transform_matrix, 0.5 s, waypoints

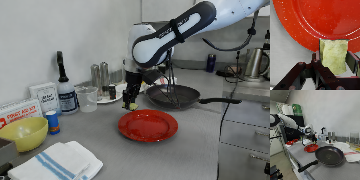R 771 28 84, 17 1 -99, -7 100 0, 47. Camera 422 594 387, 47 -82 -33, -87 -49 -2
matrix: -0.984 -0.070 0.167 0.771 -0.069 0.998 0.009 0.028 -0.167 -0.003 -0.986 0.084; gripper: 0.047

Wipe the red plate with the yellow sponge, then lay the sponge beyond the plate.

matrix: -0.952 -0.050 0.302 0.852 -0.048 0.999 0.016 0.035 -0.303 0.001 -0.953 0.069; gripper: 0.008
